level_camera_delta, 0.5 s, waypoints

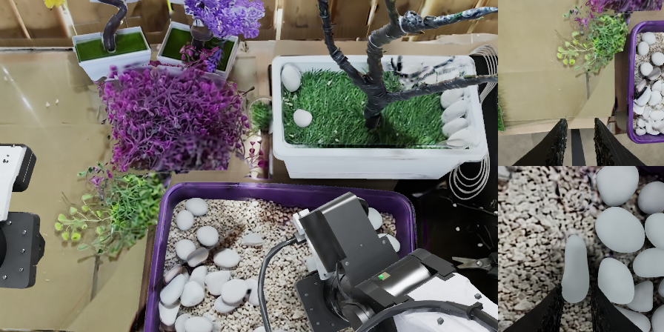R 97 740 212, -13 95 30, 92 0 39, 25. L -227 593 215, 13 93 35, 99 -10 -8, 26. Camera 762, 0 89 46, 100 0 0

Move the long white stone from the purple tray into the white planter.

R501500500500500499484 L500500500500500500501
